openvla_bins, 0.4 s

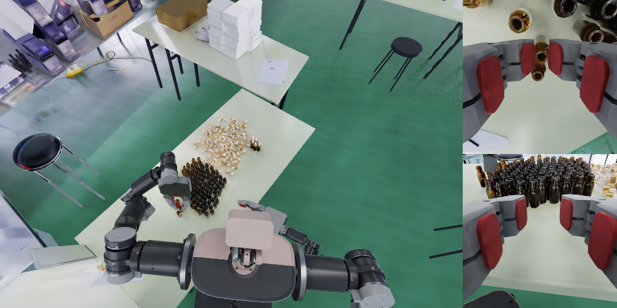R 28 287 1274, -81 -28 52, 54 -70 46, 47. L -274 287 1282, -4 66 75, 99 13 -6, 21. Camera 1300, 1 -51 -86

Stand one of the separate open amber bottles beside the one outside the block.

128 128 128 128 128 128 113 128 128 128 128 128 128 37
